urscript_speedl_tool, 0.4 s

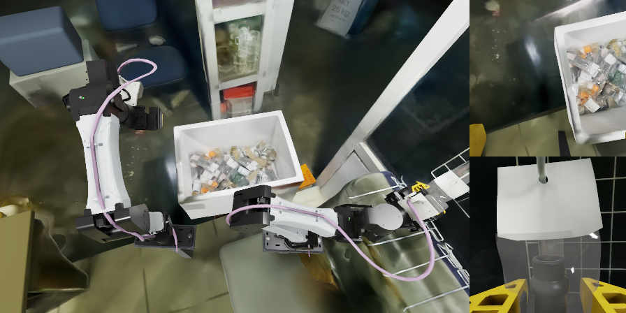R 497 567 203, 88 -19 43, 44 1 -90, 36. L -277 571 433, -1 87 48, 100 1 0, 94. Camera 1212, 1 88 48, 100 -1 0

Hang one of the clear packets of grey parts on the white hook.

speedl(in_tool([-0.007, -0.001, 0.022, -0.01, 0.06, -0.01]), a=5) # right
rq_move(255) # right
speedl(in_tool([0.000, 0.000, 0.000, 0.00, 0.00, 0.00]), a=5) # left
rq_move(0) # left
